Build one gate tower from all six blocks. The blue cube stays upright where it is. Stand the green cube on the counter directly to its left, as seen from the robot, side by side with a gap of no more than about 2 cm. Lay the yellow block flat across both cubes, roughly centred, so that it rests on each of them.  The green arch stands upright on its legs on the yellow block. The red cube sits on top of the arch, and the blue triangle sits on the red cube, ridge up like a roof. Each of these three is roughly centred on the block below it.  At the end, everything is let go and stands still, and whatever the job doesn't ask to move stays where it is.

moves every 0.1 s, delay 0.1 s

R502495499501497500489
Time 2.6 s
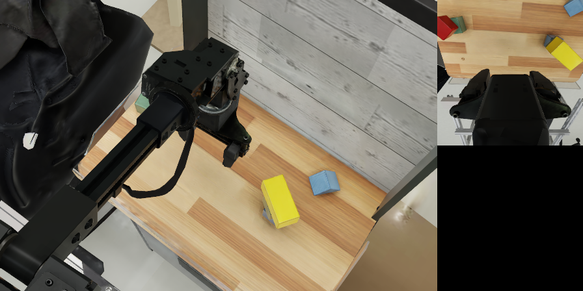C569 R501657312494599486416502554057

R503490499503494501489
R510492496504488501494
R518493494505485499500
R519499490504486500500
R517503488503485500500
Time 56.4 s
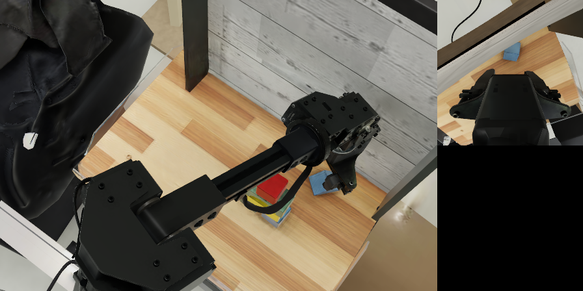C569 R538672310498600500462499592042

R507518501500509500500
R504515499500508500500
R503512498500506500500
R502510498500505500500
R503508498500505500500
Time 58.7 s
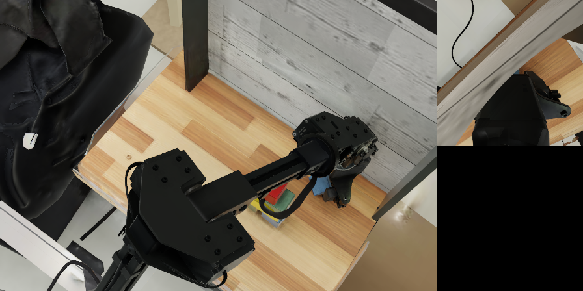C569 R541687310498600500478499598042

R500507500
R500505500
R499503500500500500460
R500501500500500500460
R500500500500500500472
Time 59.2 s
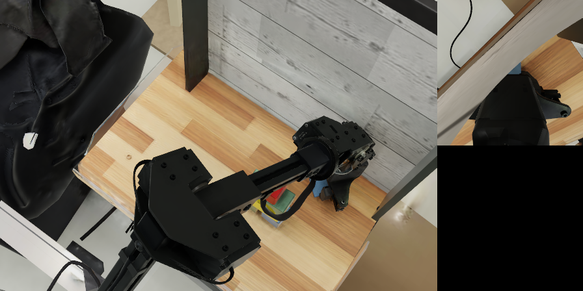C569 R541690310498600500479499598029

R500501500500500500472
R500500500500500500472
R501493501
R503485503500500499490
R503476503501495498490
R501470502501490499490
R501460502501485498490
R501456502501483498490
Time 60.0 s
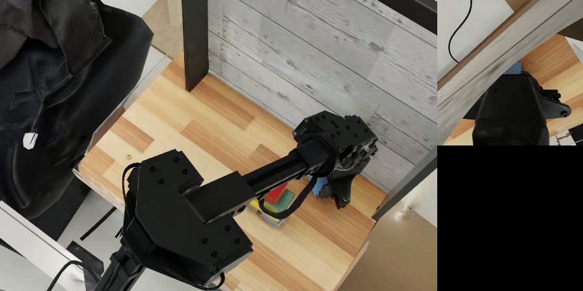C569 R540684309496600499472500596029

R497455503502482498490
R492456504502481498490
R487459500501481498490
R483463496501481499490
R477467493501481499490
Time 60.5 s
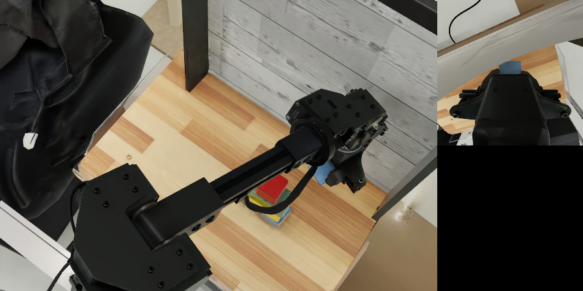C569 R537665308497600499445499583029

R473472490500482499490
R472477490500484500490
R476483492501486499490
R480487493501488499490
R486490496500492499490
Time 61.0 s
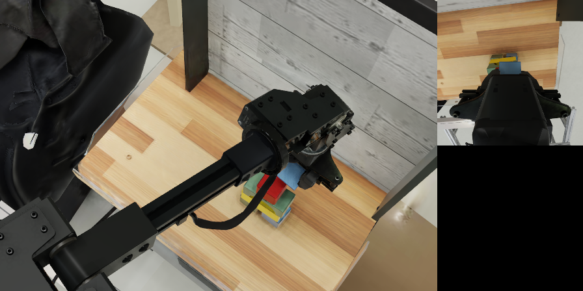C569 R525655304497600499425499567029

R489496498501492499490
R489500497501491499490
R490500497501492499490
R492499499501493498490
R495501500501495499490
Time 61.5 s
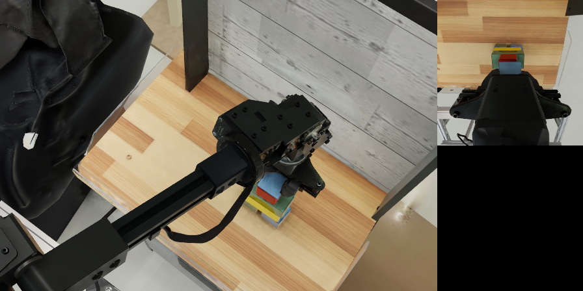C569 R520655301497600498419498559029

R498503501500496499490
R499504501
R499504501
R499502501
hold
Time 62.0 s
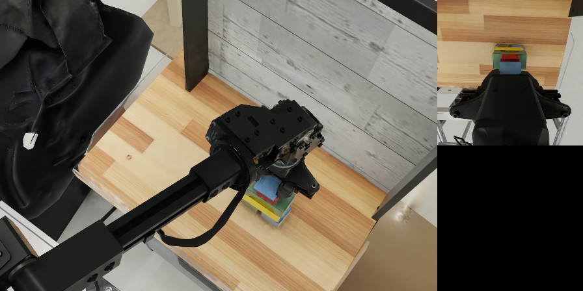C569 R520657301498600499418499557029

R499499501
hold
hold
hold
hold
hold
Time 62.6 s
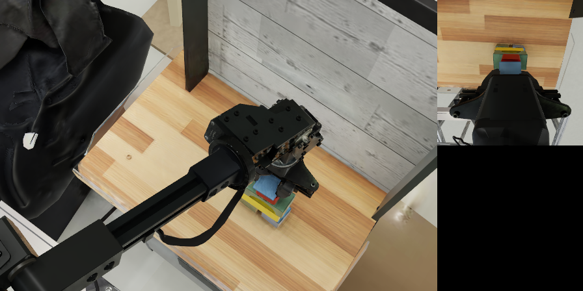C569 R519657301498600499417499556029

R501504501
R501508502
R501508501
R500508500
R500507500
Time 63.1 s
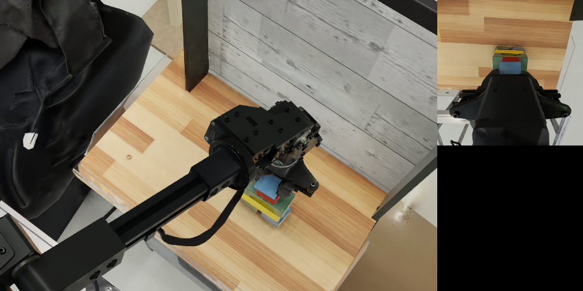C569 R520658302499600500417500555029

R500507500
R500504500500500501515
R499502499500500501515
R500501500500500501512
hold
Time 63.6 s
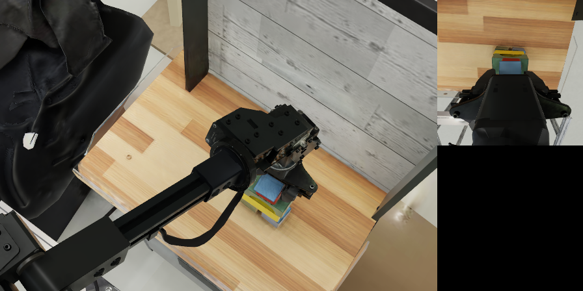C569 R520660302499600499416499555042

hold
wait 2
R501492501
R501485501500500499500
R501480501
R501479501
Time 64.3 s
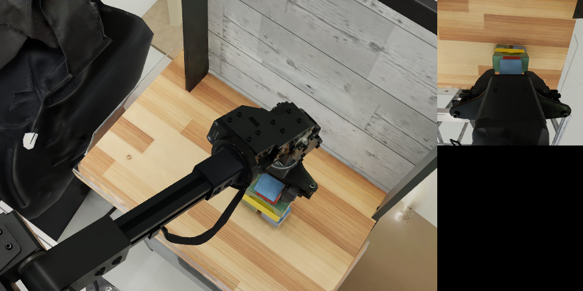C569 R519659302497600498416499555042

R502475495502501498514
R502474489501502498514
R500481489501502499507
R500489491
R499493492
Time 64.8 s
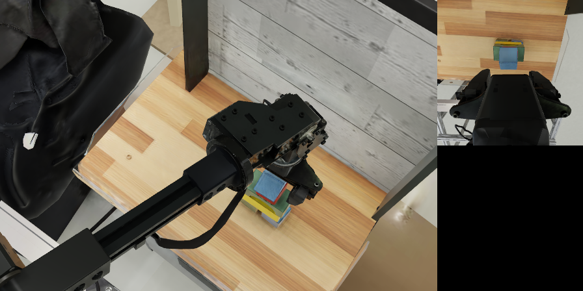C569 R519650299497600498417499555055

R498494492
R497495491
R496496491500500501500
R497497494
R499497496
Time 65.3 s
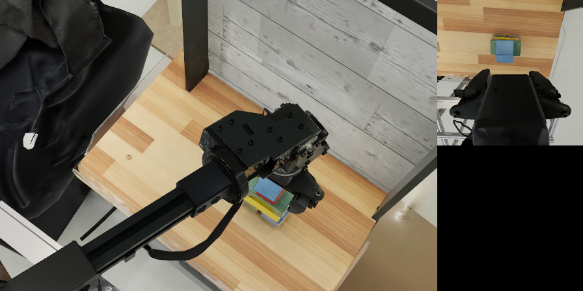C569 R519648296498600499416499555055

R499498497
R499498498
R499498498
R499498498
R499498498
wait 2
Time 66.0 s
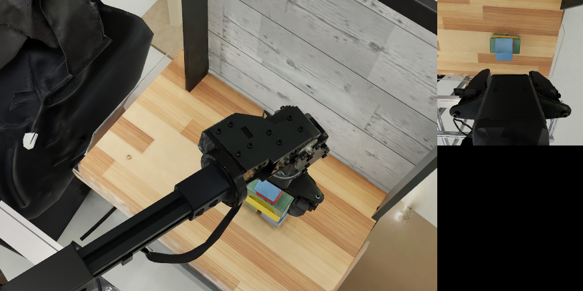C569 R519648296498600499416499555055

hold
hold
hold
hold
hold
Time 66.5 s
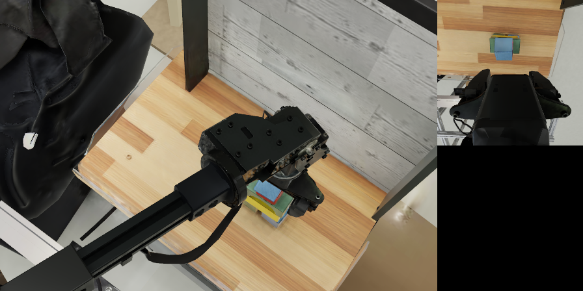C569 R519648296498600499416499555055

hold
hold
hold
hold
hold
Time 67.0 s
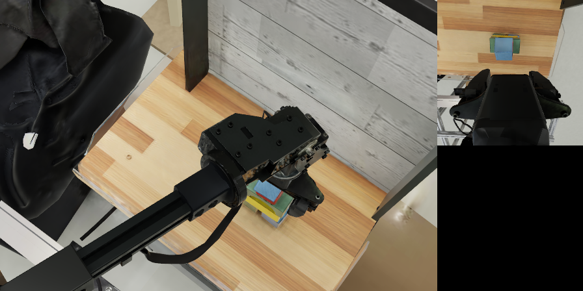C569 R519648295498600499416499555055

hold
hold
hold
hold
hold
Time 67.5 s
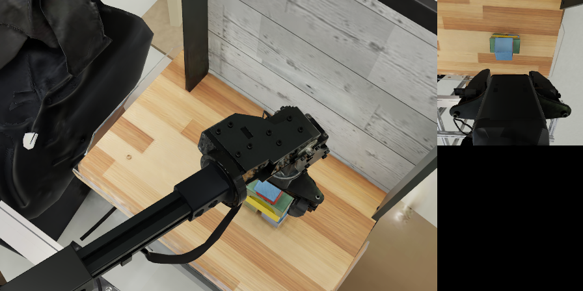C569 R519648295498600499416499555055

done
